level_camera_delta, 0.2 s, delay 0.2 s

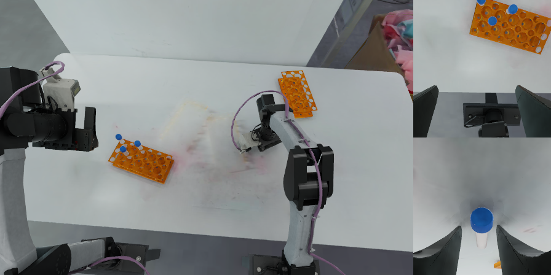R 275 840 398, 14 99 5, -39 1 92, 40. L -325 532 247, 1 88 48, 100 3 -8, 87. Camera 854, 1 90 44, 100 -1 0

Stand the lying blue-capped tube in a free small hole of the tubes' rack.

R497466499500500501460 L500500500500500500500
